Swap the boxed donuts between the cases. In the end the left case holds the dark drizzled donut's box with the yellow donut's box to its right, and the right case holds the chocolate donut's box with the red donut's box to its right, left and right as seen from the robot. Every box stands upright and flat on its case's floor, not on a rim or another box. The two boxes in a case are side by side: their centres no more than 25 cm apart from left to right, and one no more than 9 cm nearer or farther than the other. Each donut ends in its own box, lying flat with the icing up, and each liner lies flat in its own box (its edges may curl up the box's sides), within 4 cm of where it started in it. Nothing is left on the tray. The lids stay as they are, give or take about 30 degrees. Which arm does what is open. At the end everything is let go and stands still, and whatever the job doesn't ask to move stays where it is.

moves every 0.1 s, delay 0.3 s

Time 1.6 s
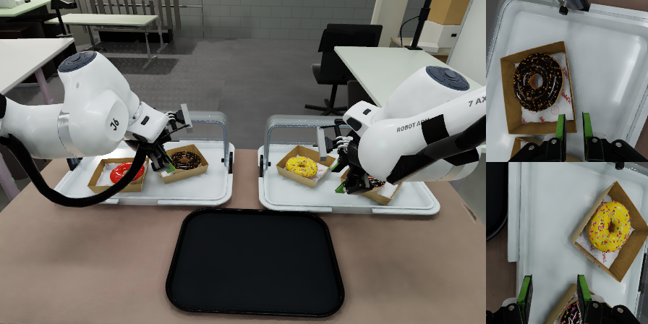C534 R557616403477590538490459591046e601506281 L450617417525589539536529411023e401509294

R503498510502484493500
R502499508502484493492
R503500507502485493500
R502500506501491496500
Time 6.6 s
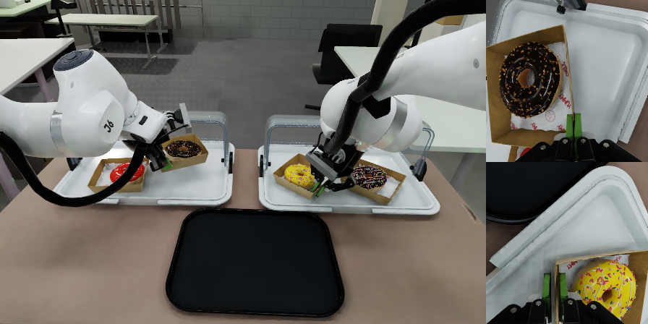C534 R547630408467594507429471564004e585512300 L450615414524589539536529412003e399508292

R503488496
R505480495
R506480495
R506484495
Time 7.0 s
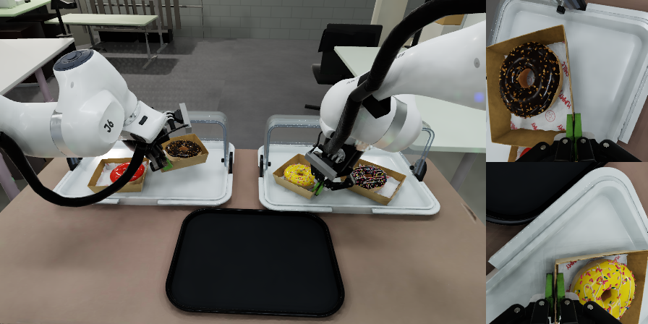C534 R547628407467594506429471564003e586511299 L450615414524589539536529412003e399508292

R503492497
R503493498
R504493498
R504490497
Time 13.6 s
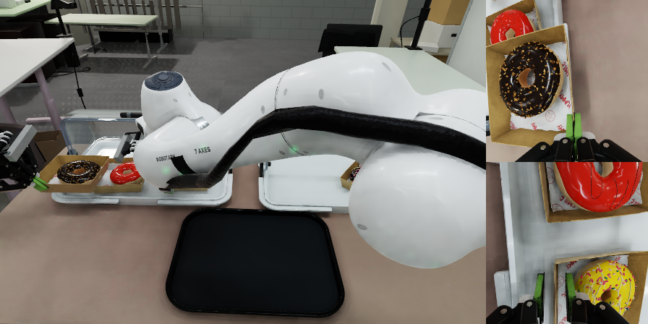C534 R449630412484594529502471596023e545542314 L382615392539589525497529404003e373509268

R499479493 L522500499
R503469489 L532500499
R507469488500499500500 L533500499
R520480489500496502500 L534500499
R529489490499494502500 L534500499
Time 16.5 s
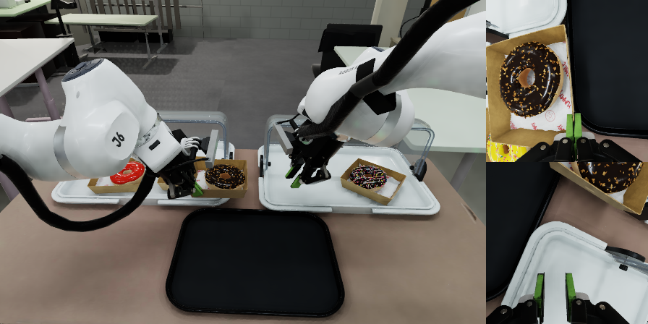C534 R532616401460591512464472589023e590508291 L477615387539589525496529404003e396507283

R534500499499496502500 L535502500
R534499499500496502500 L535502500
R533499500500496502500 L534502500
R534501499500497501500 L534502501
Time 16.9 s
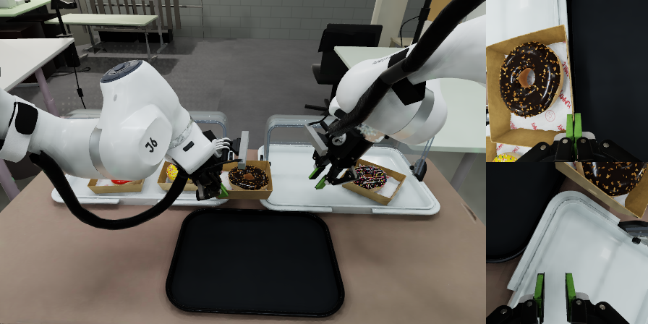C534 R547617401458590509459472587023e594508289 L491615386539589525496529404003e403508288

R534500501499497501500 L535502500
R534499501500497501500 L535502500
R534499502500497501500 L535502501
R534501503 L534503504
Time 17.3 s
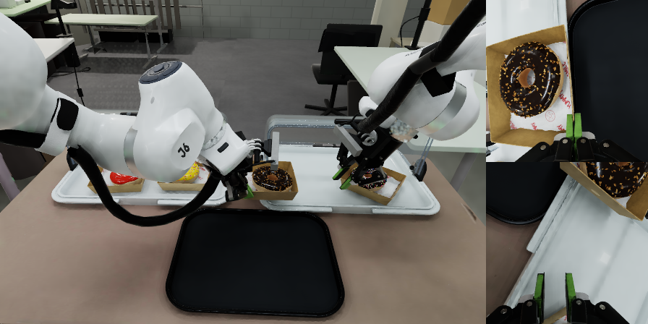C534 R562617401456589507455471585023e597507288 L506615386539589525497529404003e410510292

R533501503499498501500 L533503509
R534501504 L532503513
R535500505 L526502522
R533500506 L520502526
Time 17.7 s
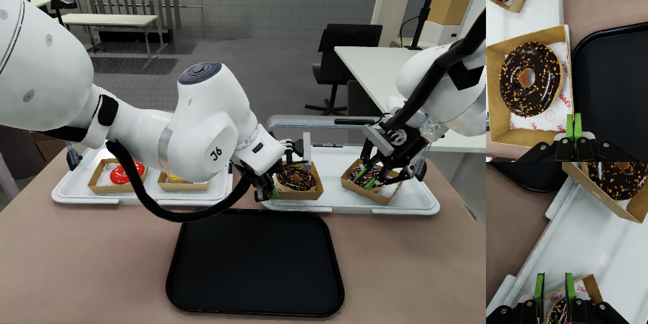C534 R576617401455589506453471583023e599508289 L520615387539588526497529404003e418513296

R519500504 L510502518
R516501503 L505503515
R516501503 L502502516
R521500504 L502503521
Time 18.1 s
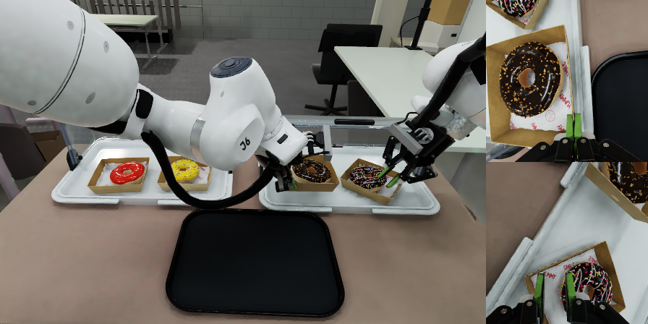C534 R589617403454589505453471583023e601508292 L528615396538589526497529404003e425517302

R515500503 L503503514
R509500503 L503502509
R509501502 L500502508
R510500502 L499503509
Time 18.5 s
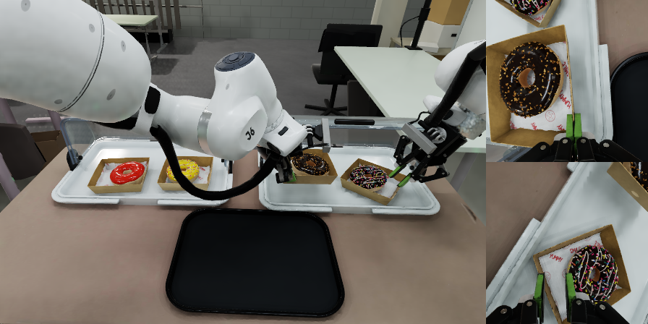C534 R596617404454589505453471583023e601509294 L529615402538589526497529404003e427520305

R509500501 L501503507
R507500502 L501503506
R507501502 L500503507
R508501502 L500503507
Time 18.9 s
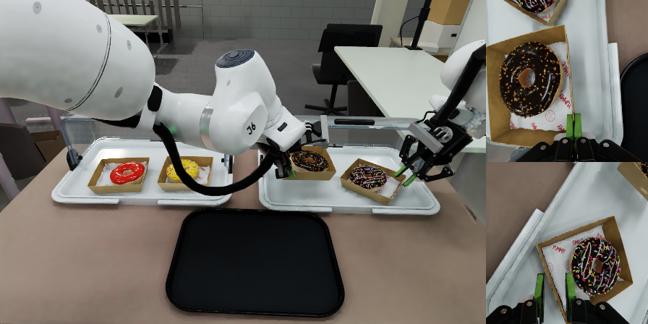C534 R599617405454589505453471583023e602509295 L529615405538589526497529404003e428521307

R505500501 L501502504
L501503501
L501503499
L501503499
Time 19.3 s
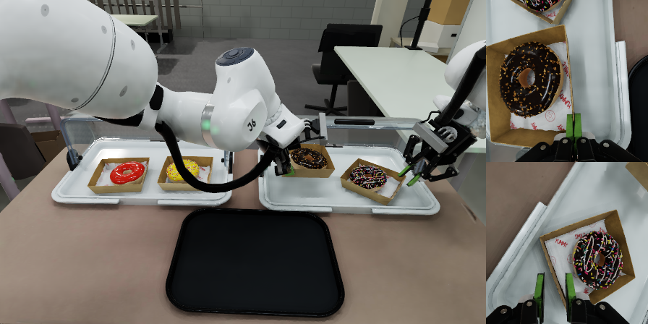C534 R602617405454589505453471583023e602509296 L528615408538589526497529404003e429522308

L500503500
L500503500
L500503500
L501503499
L501503499
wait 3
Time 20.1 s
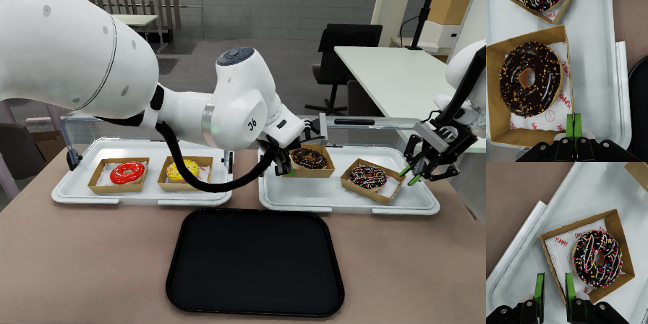C534 R601617405454589505453471583023e602510297 L529615408538589525497529404003e429522309

R501512503 L500510501
R502524507 L500518501
R500530510 L500524501
R497526509 L501524500
R496515506 L500519499
R498511504 L500516500
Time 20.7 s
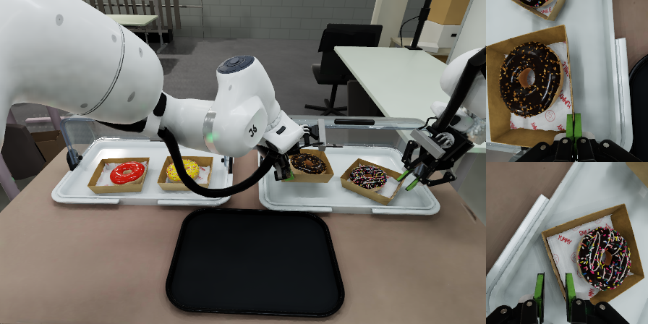C534 R602625407455589504453472583023e602511300 L529622408538589525496528404003e430524311

R499505503501500501488 L500511500
R499501502501500501488 L500509500
R500500501500500500484 L500505500500500500520
R500500499500500500494 L499503499500500500520
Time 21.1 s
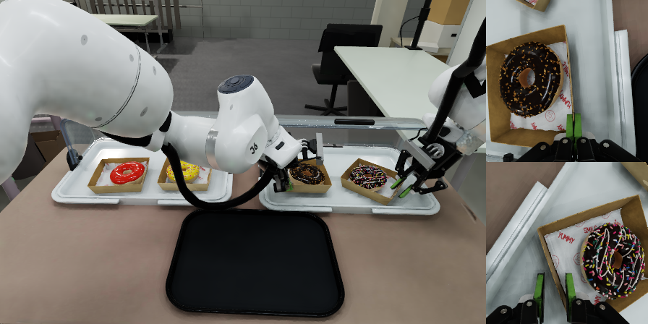C534 R601630409454589504453471583021e601513305 L529629408538589525496528404003e432526312

R500501499500500500489 L499502499500500500519
R501504497499500500494 L500501500500500500509
R501504498500500500494
R501504498500500500495
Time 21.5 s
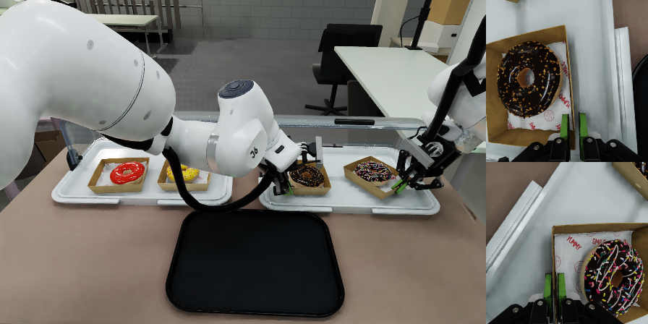C534 R601629409454589505453471583006e601513305 L529630408538589525497528404023e433527313

R502498496 L499492497
R502491495 L499484495
R504480492 L499476491
R504472491 L498475490
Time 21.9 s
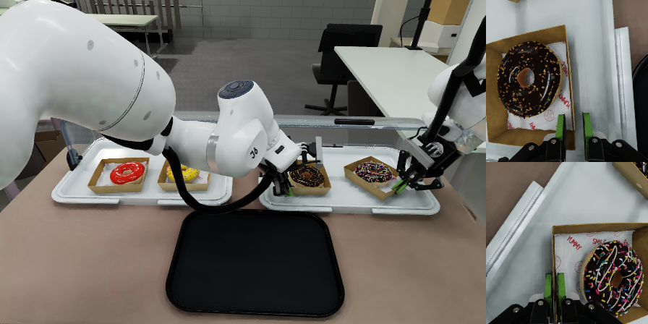C534 R601629409454589505453471583005e601512304 L529629408539589525497529404023e432526312

R504470490 L498477491
R504473490 L497477492
R502485494 L497488495
R501496497 L498497498
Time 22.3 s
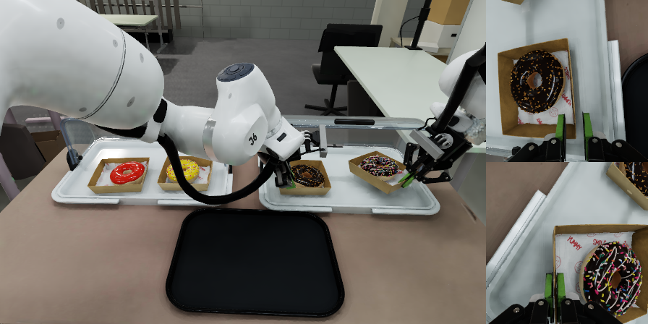C534 R603619406454589505453471583004e602511299 L529619405539589525496528404023e429522309

R500503500 L498504500
hold
hold
hold
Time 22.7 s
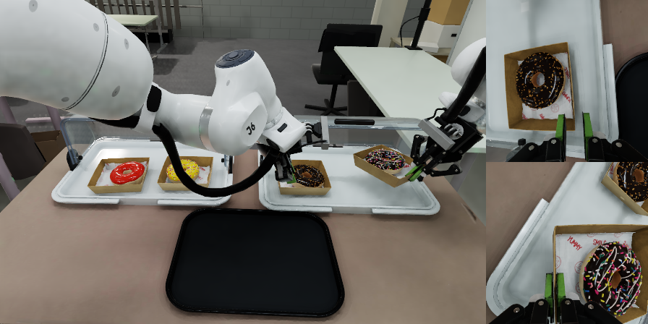C534 R603616405454589504453471583004e603509295 L529616404539589525496528404023e427521307

hold
R488500497500502500496 L489500500
R477500494500503500496 L478500499
R467500491501504500496 L468500499500499501500
R467500491501505500496 L467500498
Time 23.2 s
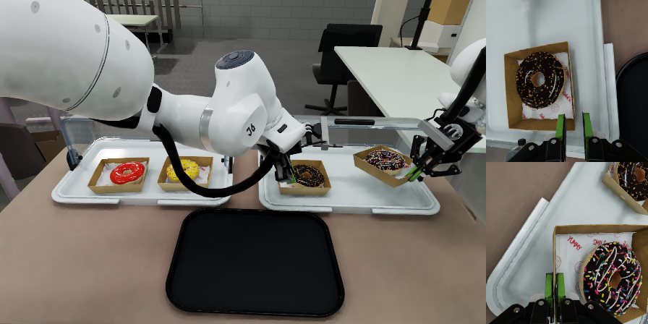C534 R602616405454589505454471584004e602509294 L528616404538589525497528404023e426520306

R468500491500505500496 L467500499
R467500491500505500496 L466500499
R466500492500505500496 L467500499500500501500
R467500491500505500496 L469500498
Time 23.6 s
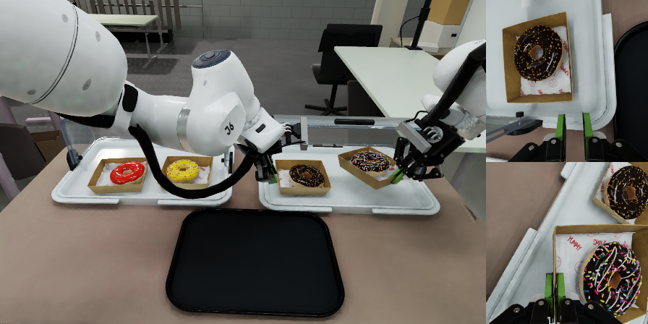C534 R588616402454589508459471586004e601508289 L514616404537589525497528404023e421516304

R467500491500505500496 L468501499
R467500491501505500496 L466501499
R467500491501505500496 L466500498500500501500
R467500491500505500496 L468500498
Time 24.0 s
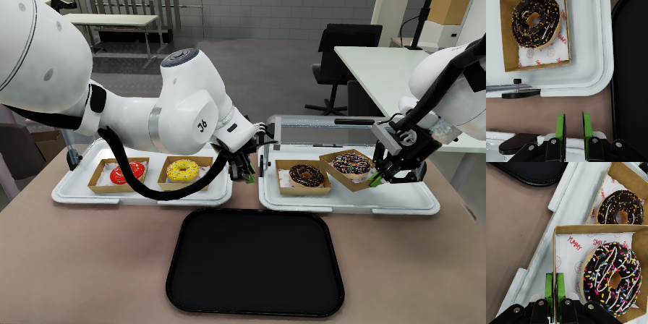C534 R574616398455589511465471589004e600507284 L500616404536590526497528404023e414513300

R468500492500505500496 L467500499
R467500492500505500496 L467500499500500500500
R467500491500505500496 L467500498
R467500491500505500496 L468500498500500501500
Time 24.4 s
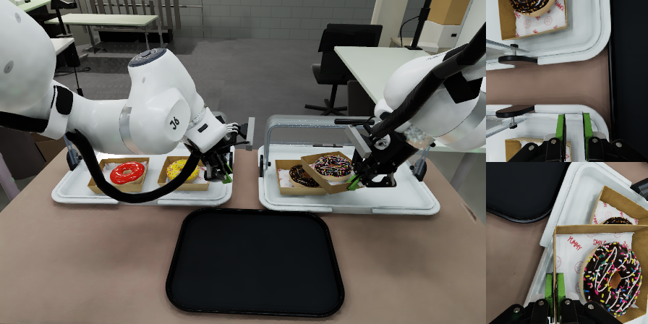C534 R560616395456589514471471591004e598506280 L485616404535590526497529404023e408510296

R468500491501505500496 L467501499
R467500491501505499496 L467500499
R467500491500505500496 L467500498500499501500
R468500492500505500496 L467500498
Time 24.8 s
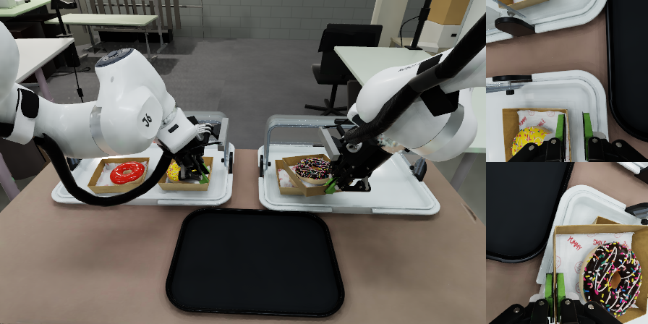C534 R545616392457589517477471593004e596506278 L471616404533590526497529404023e403509292

R469501494500504500496 L467500499
R467501494500504499496 L466500499
R466501495500505499496 L468500499499500501500
R467500496500505500496 L469500498
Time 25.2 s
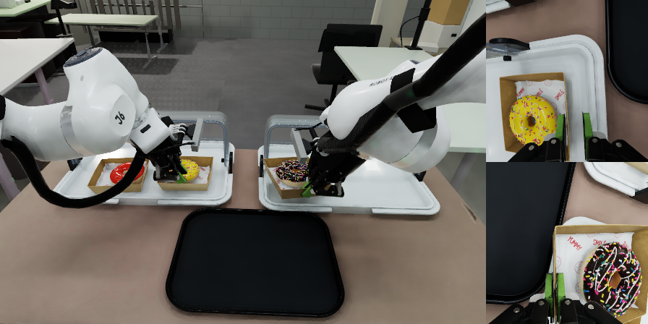C534 R531615388458588520483471594004e594506278 L457616404532591527498529404023e399507289

R467501497500504500496 L467500499
R467500499500503499496 L466500499
R465500499501504499496 L467500499500500501500
R466500499500504500496 L468500499
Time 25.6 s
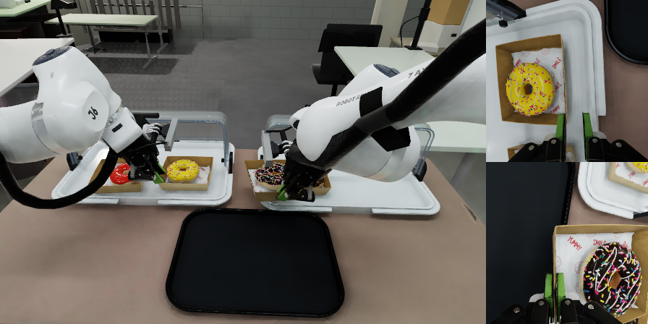C534 R517616386459589522489471595004e590507280 L443617404531591527498528404023e395507286

R466501500500503500496 L468500498
R467500502500503500496 L467499498
R466500503501503500496 L467499499500500501500
R466501502500503500496 L467500499
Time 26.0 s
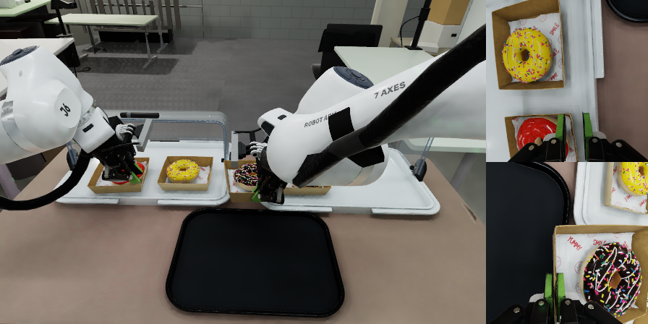C534 R502615385461589524494472596004e586508285 L429617404530592527498529404023e391507283

R465501503500503499496 L468501499
R466500503500503499496 L469500499
R480500502 L482499499
R485500502 L487499499
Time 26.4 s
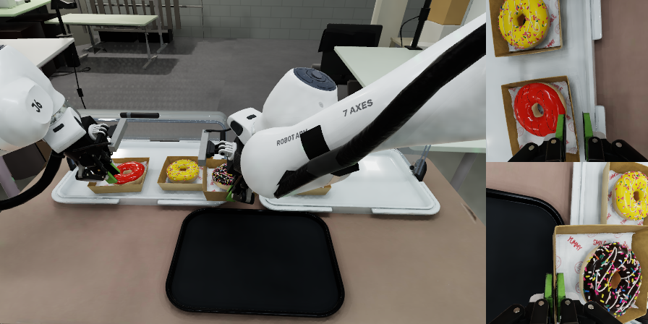C534 R487616386462589526498471596004e582510291 L415617404529592527499529404023e389507281

R485500502500502500496 L489499500500500501500
R479500501 L485500500
R486501501 L490500500
R491500503 L496499500
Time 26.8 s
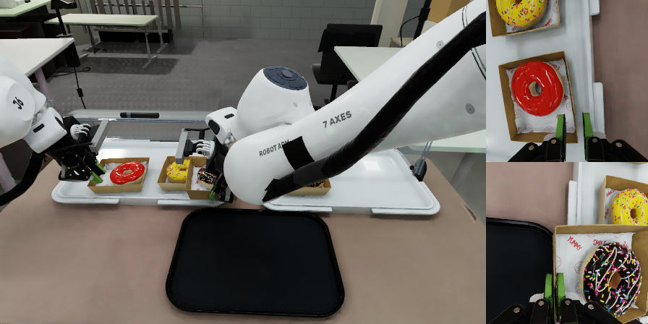C534 R479615386462589527500471596004e578512295 L407617404528592527499529404023e387507280

R491500501500501499496
R491500501
R493500501500501500496
R494500502
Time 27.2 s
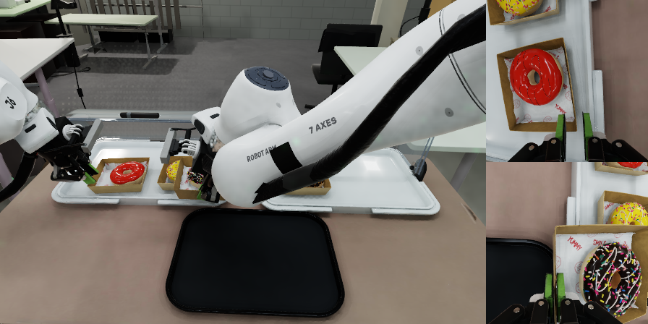C534 R473616386463589527501471596004e576513297 L405617404528592527499529404023e387507280

R493501501500501500496
R493500501
R496500501
hold
